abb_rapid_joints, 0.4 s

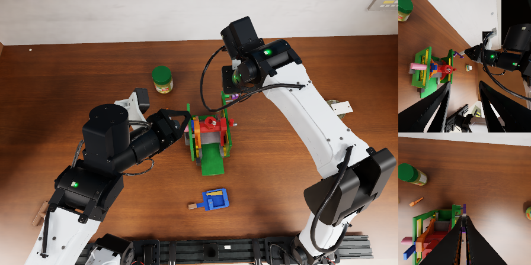R joints 25 113 111 -65 9 19, 435 -77 205, 42 3 -91, 7 -100 0, 7. L joints -20 59 55 -25 24 -57, 288 70 290, 61 -66 -44, 4 -53 84, 47. Camera 67 31 785, 36 0 -93, -2 -100 -1
T_ROB_R: MoveAbsJ [25.0,112.9,110.8,-64.6,8.5,18.7], vmax, fine, tool0;
T_ROB_R: g_MoveTo 7.2;
T_ROB_L: MoveAbsJ [-20.3,58.8,54.5,-24.9,23.9,-57.2], vmax, fine, tool0;
T_ROB_L: g_MoveTo 47.3;

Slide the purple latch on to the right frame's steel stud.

T_ROB_R: MoveAbsJ [26.0,113.8,112.4,-65.1,8.5,19.8], vmax, fine, tool0;
T_ROB_R: g_MoveTo 0.0;
T_ROB_L: g_MoveTo 47.7;
